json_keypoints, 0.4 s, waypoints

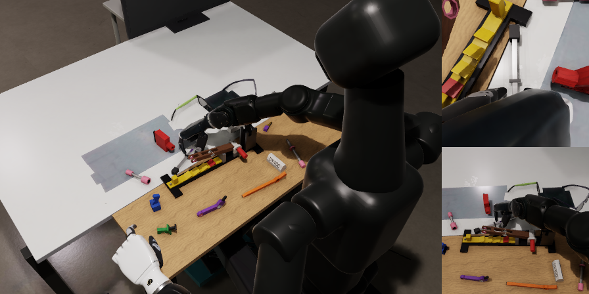R 547 97 4, -23 45 -86, 90 43 -1, 24, tips -31 86 170, -32 133 176, -33 99 117, -52 101 114, -69 103 109. L 276 395 164, 78 -40 -49, 63 45 63, 40, tips -7 82 174, -7 141 185, 6 98 122, 25 101 123, 44 103 122. Camera -267 552 1054, 55 -39 -74, -58 -81 0
{"right": {"points": [575.3, 42.6, 107.5, 527.7, 87.3, 4.4, 567.3, 106.4, 3.8], "thumb": [-30.6, 85.5, 169.7], "index": [-32.2, 133.4, 176.4], "middle": [-32.6, 98.6, 117.1], "ring": [-51.5, 100.6, 113.6], "little": [-69.4, 102.9, 108.6]}, "left": {"points": [183.0, 442.7, 222.4, 295.1, 408.5, 182.9, 257.2, 381.4, 144.7], "thumb": [-7.4, 82.2, 174.0], "index": [-6.6, 140.8, 185.5], "middle": [6.2, 98.1, 122.3], "ring": [25.5, 100.5, 123.3], "little": [43.9, 102.9, 122.1]}}

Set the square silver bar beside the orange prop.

{"right": {"points": [575.4, 44.4, 106.6, 537.8, 93.3, 3.2, 555.7, 102.1, 2.8], "thumb": [-30.4, 92.1, 167.8], "index": [-31.7, 127.3, 174.2], "middle": [-32.5, 98.6, 117.1]}, "left": {"points": [182.9, 442.8, 222.4, 296.5, 409.7, 184.4, 255.9, 380.6, 143.3], "thumb": [-7.4, 82.3, 174.0], "index": [-6.6, 140.6, 185.5]}}
